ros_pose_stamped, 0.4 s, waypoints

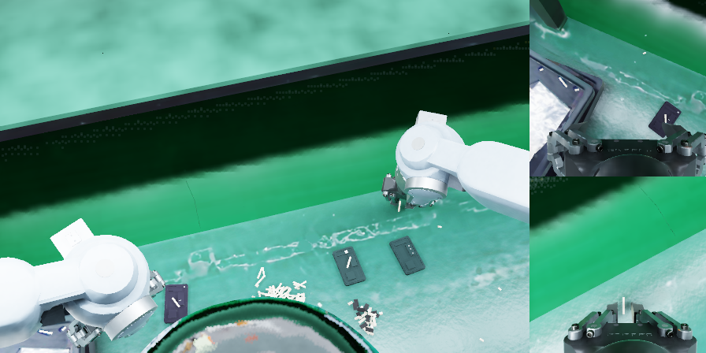R 504 -355 12, 24 -11 -96, -42 -91 0, 18. L 354 156 122, 22 12 -97, 46 -89 0, 101. Camera 14 3 1021, 51 -10 -85, -20 -98 0
right_pose: {position: {x: 0.5042, y: -0.3553, z: 0.0119}, orientation: {x: 0.967, y: -0.215, z: 0.130, w: 0.028}}
right_gripper: {position: 0.0175}
left_pose: {position: {x: 0.3542, y: 0.1558, z: 0.1218}, orientation: {x: -0.964, y: -0.235, z: -0.124, w: 0.030}}
left_gripper: {position: 0.1011}

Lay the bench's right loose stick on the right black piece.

right_pose: {position: {x: 0.4998, y: -0.3542, z: 0.0124}, orientation: {x: 0.967, y: -0.217, z: 0.127, w: 0.030}}
right_gripper: {position: 0.0000}
left_gripper: {position: 0.1031}
